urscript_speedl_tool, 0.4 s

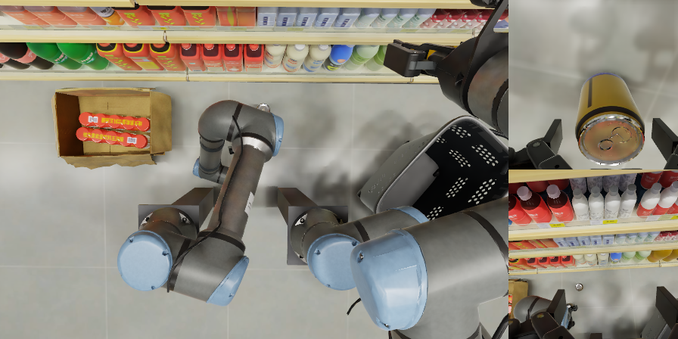R 250 473 142, 1 88 47, 100 0 -3, 88. L -18 1551 27, -5 98 21, -98 0 -22, 87. Camera 503, 2 100 -6, 100 -2 0

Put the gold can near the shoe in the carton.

speedl(in_tool([-0.025, 0.050, 0.036, 0.01, -0.08, -0.05]), a=5) # right
rq_move(65) # right
speedl(in_tool([0.001, 0.000, 0.000, -0.01, 0.02, 0.00]), a=5) # left
rq_move(116) # left
